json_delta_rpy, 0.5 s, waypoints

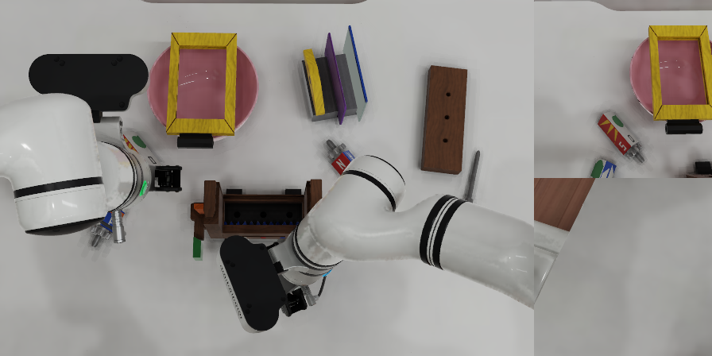R 271 1 35, -11 23 -97, 91 42 0, 9. L 374 139 190, 26 0 -97, 0 -100 0, 28. Camera 165 5 950, 27 0 -96, 0 -100 0

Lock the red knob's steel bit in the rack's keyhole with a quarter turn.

{"right": {"position": {"x": 0.2, "y": -9.0, "z": 39.6}, "rotation": {"roll": 3.8, "pitch": -5.6, "yaw": 9.2}, "grip": 0.00}, "left": {"position": {"x": -20.1, "y": -27.9, "z": 4.2}, "rotation": {"roll": -8.6, "pitch": -11.0, "yaw": -12.1}, "grip": 0.55}}
